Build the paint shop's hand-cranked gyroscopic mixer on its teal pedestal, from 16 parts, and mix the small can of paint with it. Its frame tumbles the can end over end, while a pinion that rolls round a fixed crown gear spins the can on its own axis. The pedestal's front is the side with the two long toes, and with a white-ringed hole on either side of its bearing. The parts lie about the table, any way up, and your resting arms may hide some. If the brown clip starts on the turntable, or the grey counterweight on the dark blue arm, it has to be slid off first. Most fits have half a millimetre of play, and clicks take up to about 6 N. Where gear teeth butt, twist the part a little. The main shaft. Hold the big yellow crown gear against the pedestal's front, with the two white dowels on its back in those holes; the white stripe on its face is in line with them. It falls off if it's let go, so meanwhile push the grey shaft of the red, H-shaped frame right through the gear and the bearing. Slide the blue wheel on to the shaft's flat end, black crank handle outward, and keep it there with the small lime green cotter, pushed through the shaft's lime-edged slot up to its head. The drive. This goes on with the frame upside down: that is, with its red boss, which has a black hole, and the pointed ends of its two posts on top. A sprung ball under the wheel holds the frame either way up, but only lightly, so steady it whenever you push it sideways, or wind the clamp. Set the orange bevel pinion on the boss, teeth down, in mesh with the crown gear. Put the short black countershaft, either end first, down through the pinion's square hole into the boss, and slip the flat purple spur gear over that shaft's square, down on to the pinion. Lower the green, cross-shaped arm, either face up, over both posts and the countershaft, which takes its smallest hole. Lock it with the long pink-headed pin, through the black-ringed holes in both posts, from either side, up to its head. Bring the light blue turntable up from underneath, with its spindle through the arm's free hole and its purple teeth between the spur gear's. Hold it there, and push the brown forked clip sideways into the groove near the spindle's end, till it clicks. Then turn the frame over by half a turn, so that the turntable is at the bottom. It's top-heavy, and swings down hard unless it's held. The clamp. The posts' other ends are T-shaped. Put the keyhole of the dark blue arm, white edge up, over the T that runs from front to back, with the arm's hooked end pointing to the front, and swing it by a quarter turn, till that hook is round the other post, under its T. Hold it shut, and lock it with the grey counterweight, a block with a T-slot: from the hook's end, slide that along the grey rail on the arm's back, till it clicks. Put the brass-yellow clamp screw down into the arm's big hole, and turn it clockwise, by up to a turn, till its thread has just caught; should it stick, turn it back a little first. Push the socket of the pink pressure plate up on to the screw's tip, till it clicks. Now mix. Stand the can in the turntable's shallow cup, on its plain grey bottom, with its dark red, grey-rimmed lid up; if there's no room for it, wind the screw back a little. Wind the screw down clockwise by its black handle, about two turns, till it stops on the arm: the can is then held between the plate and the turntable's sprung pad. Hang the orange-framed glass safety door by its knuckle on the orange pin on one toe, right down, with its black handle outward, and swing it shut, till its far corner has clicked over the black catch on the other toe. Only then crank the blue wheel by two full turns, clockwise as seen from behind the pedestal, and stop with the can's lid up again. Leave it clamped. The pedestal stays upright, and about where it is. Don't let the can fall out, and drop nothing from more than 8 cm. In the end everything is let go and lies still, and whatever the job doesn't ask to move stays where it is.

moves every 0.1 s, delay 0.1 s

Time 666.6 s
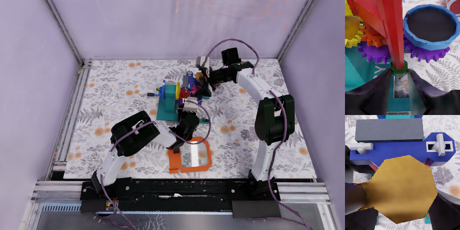C560 R522697402413547512511494599064 L516726394509517598599505490023

R500497497
R500496497
R500495498
R500494498
R500492499
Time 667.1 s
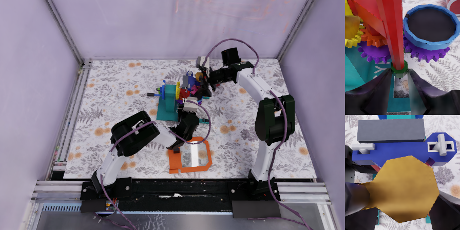C560 R522697401413548512511496599064 L516726394509517598599505490023

R499491500
R499489501
R499491500
R499492500
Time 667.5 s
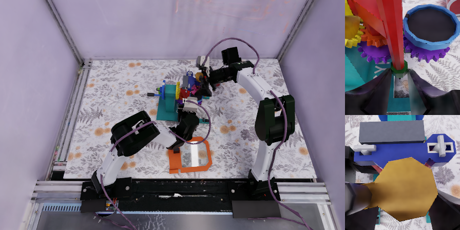C560 R522696401413548512511495599064 L516726394509517598599505490023

R499494499
R499494500
R499494500
R499494500
R499495500
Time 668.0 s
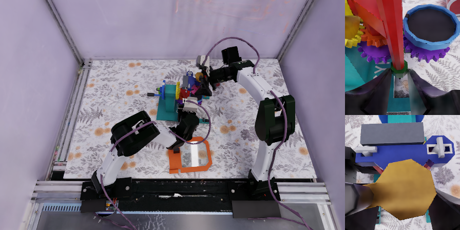C560 R522695401413548512511495599064 L516726394509517598599505490023

hold
hold
hold
hold
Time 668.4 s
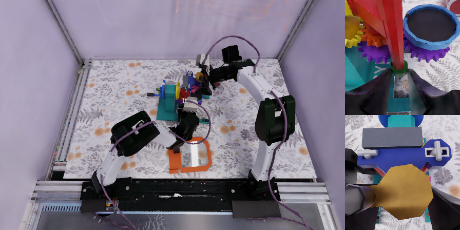C560 R522694401413548512511495599064 L516726394509517598599505490023

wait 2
R500500500
R500499500
R500497500
R500497500
R500496501
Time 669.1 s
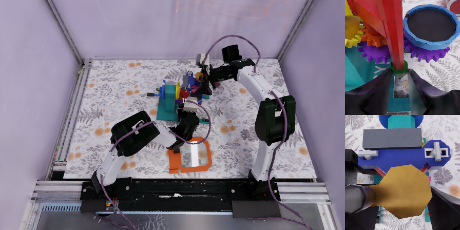C560 R522694401413548512511496599064 L516726394509517598599505490023

R500496501
R499495501
R499494501501499501490
R498494501
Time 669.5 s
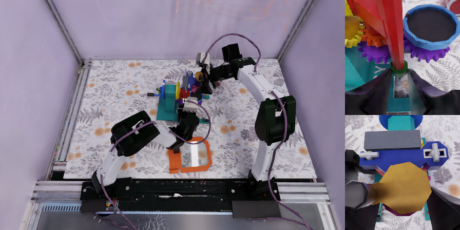C560 R522693401414549512511496599064 L516726394509517598599505490023

R498492501502499502490
R498490501502499503490
R498489501502499503490
R498488501503498503490
R498487501503498503490
R497487501503498504490
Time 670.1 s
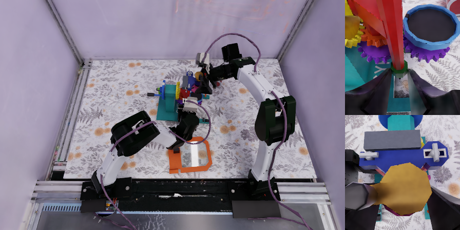C560 R522692401414550512512496599064 L516726394509517598599505490023

R498488501503498504490
R498491501502498504490
R498491501502498504490
R498491501502498504490
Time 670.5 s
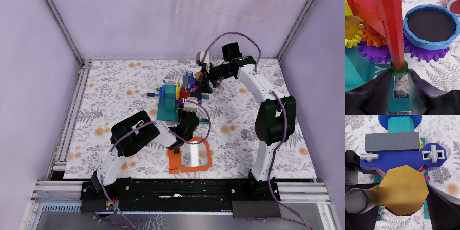C560 R522692401414550512512496599064 L516726394509517598599505490023

R498491501502498503490
R498491501502498503490
R498491501502499503490
R498492501503499503490
R497492501503498503490
R497492501503498503490
R497493501503498503490
R497493501502499503490
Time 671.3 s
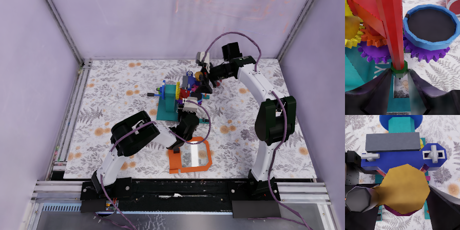C560 R522691401414549512511496599064 L516726394509517598599505490023

R497493501502499503490
R497494501502499502490
R498494501
R498495501
R498495501
R498495501
R498495501
R499495501
R499495501
R498495501
R498496501
R498496501
R499496501
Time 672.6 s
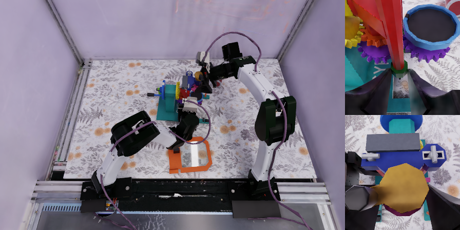C560 R522691401413548512511496599064 L516726394510517598599504490023

R499496501
R499496501
R499496501
R499496501
R499496501
R499497501
R499497501
R500497501
R500497501
R499497501
R499499501
R499501500
R500504501500500500490
R500507500
R500507500
R500510500
R501513500
R501513500
R501515500499501498490
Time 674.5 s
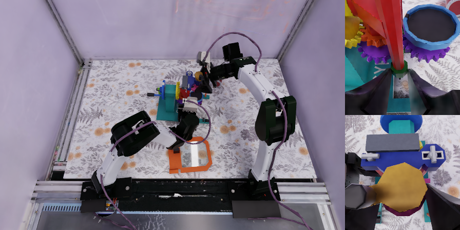C560 R522691401412546511511496599064 L516726394510517598599505490023

R501517499499501497490
R501517499499501496490
R501517499499501496490
R501516499499501496490
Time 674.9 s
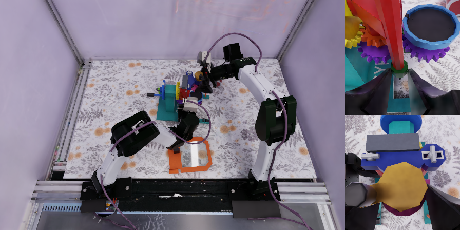C560 R522691401412545511511496599064 L516726394509517598599505489023

R501517499499501496490
R501516499499501496490
R501517499499501496490
R501516499498501495490
R501516499498501495490
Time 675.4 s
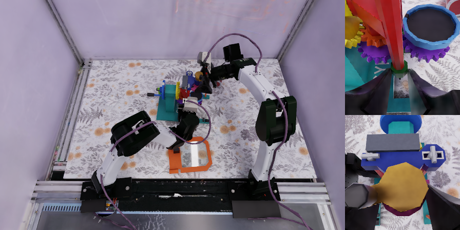C560 R522691402411545512511495599064 L516726394509517598599506489023

R501515499497501495490
R501514499497501495490
R502514499497501495490
R502514499497501496490
R502513499497501496490
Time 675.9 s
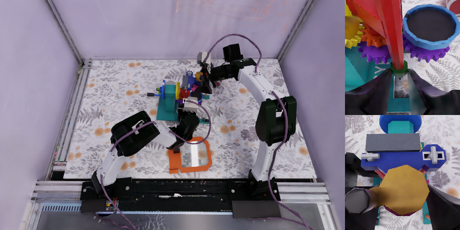C560 R522692402412545512510494599064 L516726394509517598599506489023

R502513498497501496490
R502512498497501497490
R502511498497501497490
R502511498496501498490
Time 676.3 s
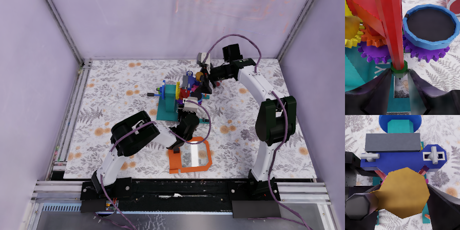C560 R522692402412546512510493599064 L516726394509517598599506489023

R502510498496501498490
R502510498496501498490
R502510498496501498490
R502509498496501498490
R502509498497501498490
R502509498497501498490
R502509498497501499490
R502508498497501499490
R501508498497501499490
R502507498497501499490
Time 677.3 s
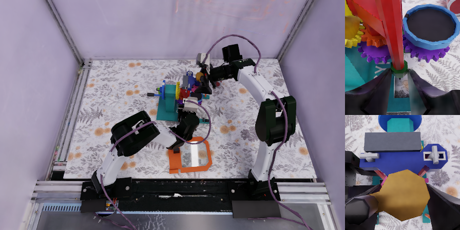C560 R522692402412547512511493599064 L516726394509517598599506490023

R502507498497501499490
R502507498497501499490
R502507498497501499490
R502507498497501499490
R502507498497501499490
R502507498497501499490
R502507498497501499490
R502507498497501499490
R501503499498500499490
R500500499500500500490
R500499499500500500521
R500500499499500500521
R500500499499500500520
R504499501
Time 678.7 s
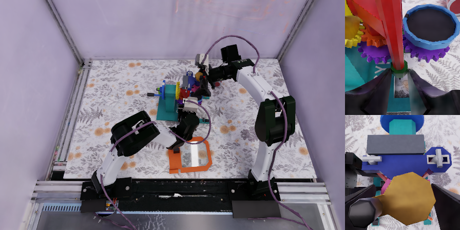C560 R519693400412547510508494599083 L516726394509517598599506490023

R509497504
R510497504
R508497504
R513496503
R519496504500503500500
R526496502
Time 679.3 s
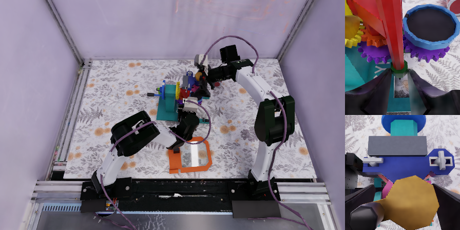C560 R522694401413547512510494599083 L516726394509517598599506490023

R529495498
R530494494
R527493492
R522491490500497502500
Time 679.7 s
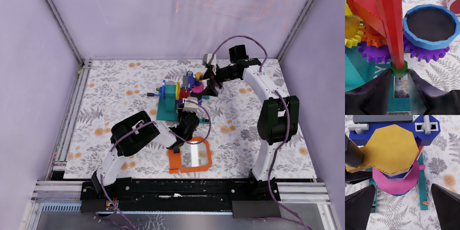C560 R532695403415550515514494599083 L516726394509517598599506490023

R516488490500496503500
R511486491501496504500
R505485493501496504500
R504486494501497504500
